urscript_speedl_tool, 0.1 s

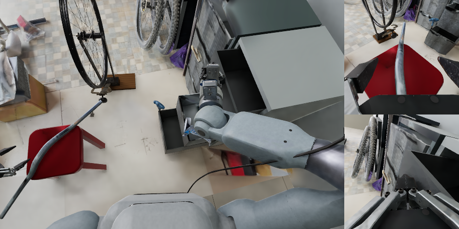R 205 581 430, 20 30 93, 95 -30 -11, 0. L -603 809 97, 53 49 70, 83 -13 -54, 101. Camera 1300, 6 94 34, 100 -6 0

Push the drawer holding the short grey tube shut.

speedl(in_tool([-0.030, 0.164, 0.073, 0.00, 0.00, 0.00]), a=5) # right
rq_move(255) # right
speedl(in_tool([0.000, 0.000, 0.000, 0.00, 0.00, 0.00]), a=5) # left
rq_move(0) # left
